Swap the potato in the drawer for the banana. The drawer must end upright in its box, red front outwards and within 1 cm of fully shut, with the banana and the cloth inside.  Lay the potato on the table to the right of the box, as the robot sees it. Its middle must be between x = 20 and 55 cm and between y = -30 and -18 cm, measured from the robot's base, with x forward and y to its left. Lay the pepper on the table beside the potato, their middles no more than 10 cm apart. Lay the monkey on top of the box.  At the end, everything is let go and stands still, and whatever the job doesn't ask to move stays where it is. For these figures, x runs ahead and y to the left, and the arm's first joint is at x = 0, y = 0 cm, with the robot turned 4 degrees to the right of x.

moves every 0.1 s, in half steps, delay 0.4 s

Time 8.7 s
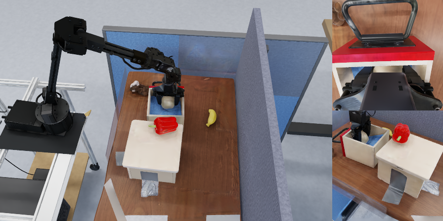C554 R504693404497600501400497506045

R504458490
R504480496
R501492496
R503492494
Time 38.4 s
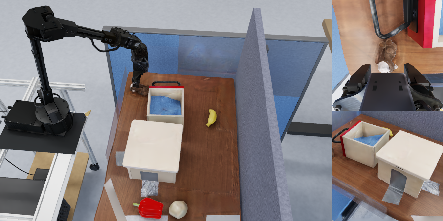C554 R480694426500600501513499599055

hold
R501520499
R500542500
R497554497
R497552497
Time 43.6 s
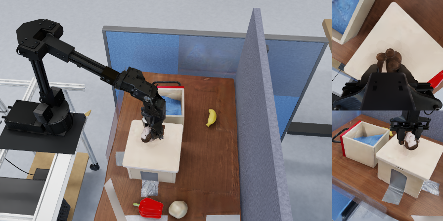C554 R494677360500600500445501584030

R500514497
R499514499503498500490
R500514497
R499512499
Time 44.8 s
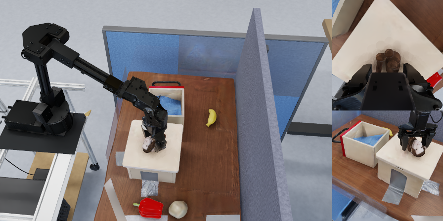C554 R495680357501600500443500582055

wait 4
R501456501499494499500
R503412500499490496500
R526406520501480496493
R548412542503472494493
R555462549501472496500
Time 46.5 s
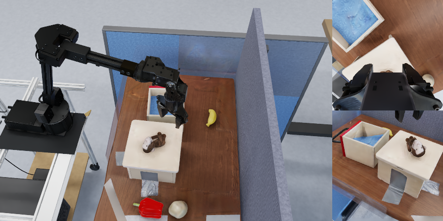C554 R510669369502600504423499564049

R547522541500484494500
R554528548501480496500
R533520535501486499500
R531518534501488499500
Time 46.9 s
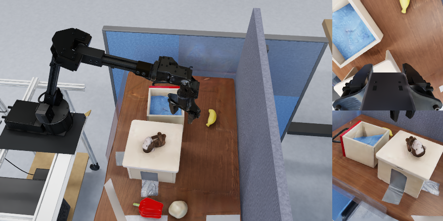C554 R517673375503600505418499557049

R543522542501484499500
R548530551501480499500
R527522541501486501500
R524526535500486500500
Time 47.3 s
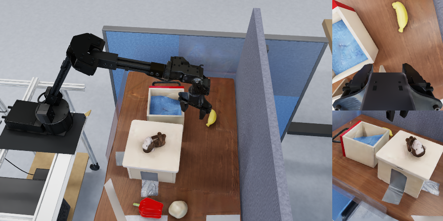C554 R527679382505600507412501547049

R533534535500482497500
R533538535501482499500
R523530534500488500500
R516524524501490499500
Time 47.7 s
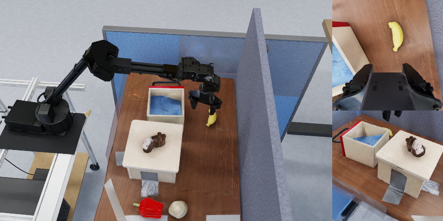C554 R533684389505600508408502538049

R510524516500490497500
R509522511500492497500
R509516511500494497500
R509514511499494499500
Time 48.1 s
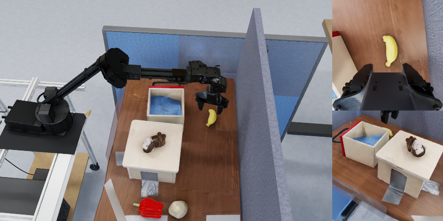C554 R538691394505599509404502530049

R509510511500494497500
R507510513500494497500
R506508511500494497500
R506508511500494497500
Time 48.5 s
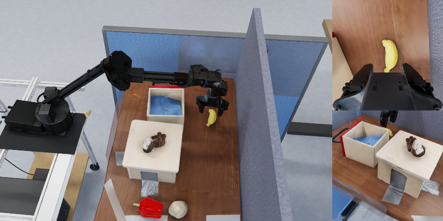C554 R539696394505599509403502526049

R507504510
R506500508
R503494508
R503494508
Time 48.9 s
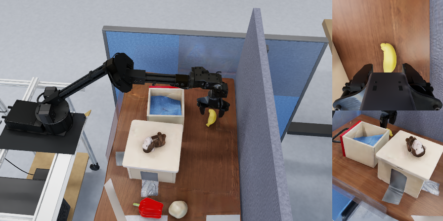C554 R540698395506599509403503523049

R503494508
R503494508
R501496507
R500496503
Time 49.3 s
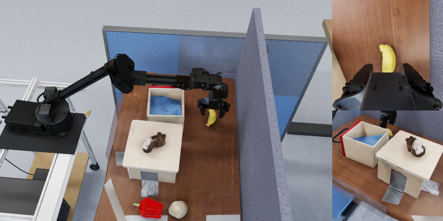C554 R541699395506599509403504523049

hold
hold
hold
R496522501
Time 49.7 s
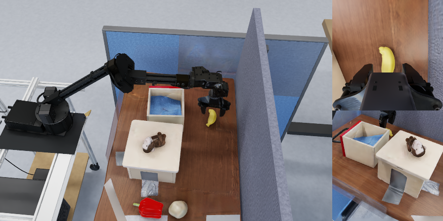C554 R541698396507599509403504522049

R493544501500500506500
R494544500
R499540501
R501526501
R500518503
R500512503499500499460
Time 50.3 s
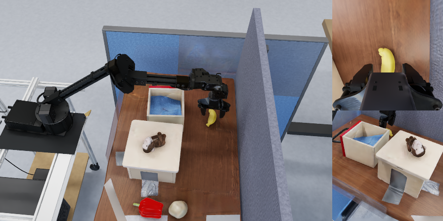C554 R541704396505599510403503522049

R499508501500500500460
R499504501500500500466
R499504501500500500475
R499504501500500500475
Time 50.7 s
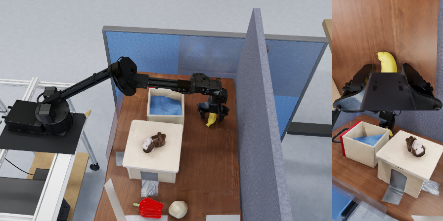C554 R541707396506599510403504522030

R500504500500500500475
R500460489499502499490
R503412475500504497490
R501440479
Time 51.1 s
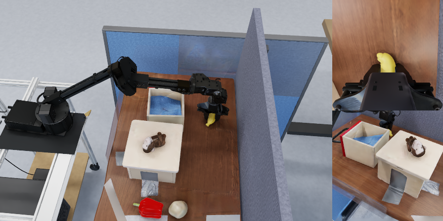C554 R541707396506599510403504522025

R507466490500502494490
R501490493
R501494493
R501494493
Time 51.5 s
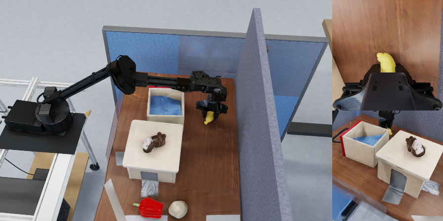C554 R540700396505599510402503521025

R501496493
R500498494
hold
hold
hold
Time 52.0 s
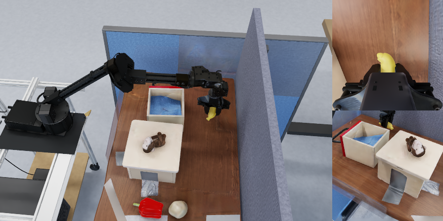C554 R541698396506599510402504522025

R484466504497512503490
R465434510496526507490
R448420513496532504490
R439424510494534500490
R434444510496532501490
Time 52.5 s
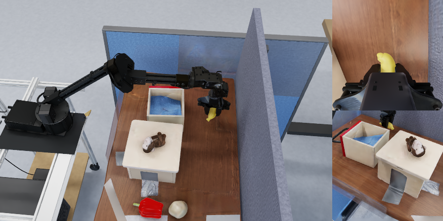C554 R540697396505599510403503525025

R436456513496526501490
R448466510496522501490
R446472511497522500490
R438474511497526503490
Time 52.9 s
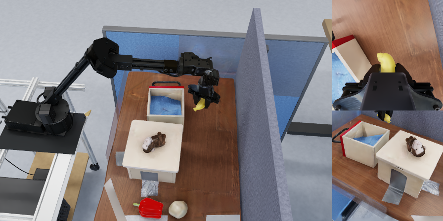C554 R528683396503600506414500550025

R445478510496520501490
R443490509496522499490
R434502510494528500490
R452504509496518501490
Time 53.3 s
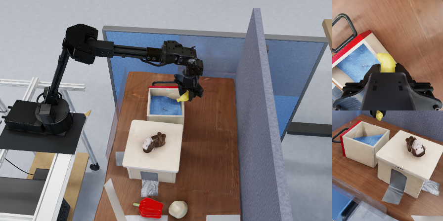C554 R515676397500600503426498567025

R476528507497506500490
R486556503499506501490
R486558503499504504490
R493548504
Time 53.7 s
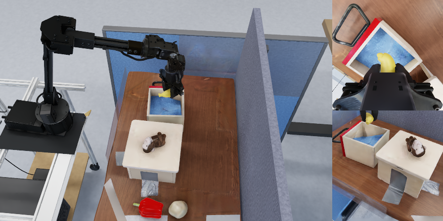C554 R505676399499600501436499577025

R496546504
R496540504
R497532503
R497526503
